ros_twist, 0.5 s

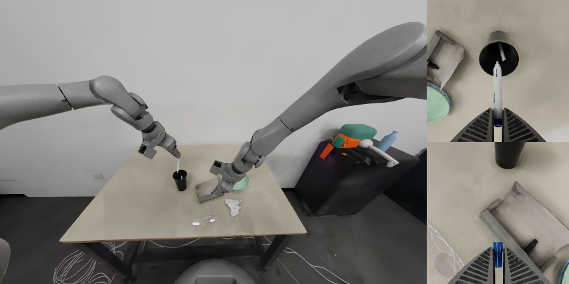R 460 10 97, 17 37 -92, 94 -34 3, 11. L 571 215 256, 40 -23 -89, 50 86 0, 11. Base. Camera 49 24 676, 85 0 -53, 1 -100 1

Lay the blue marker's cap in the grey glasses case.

right_twist: {linear: {x: 0.159, y: 0.083, z: 0.013}, angular: {x: 0.02, y: -0.10, z: -0.89}}
right_gripper: {position: 0.000}
left_twist: {linear: {x: 0.000, y: 0.000, z: 0.000}, angular: {x: 0.00, y: 0.00, z: 0.00}}
left_gripper: {position: 0.000}
cmd_vel: {linear: {x: 0.000, y: 0.000}, angular: {z: 0.000}}
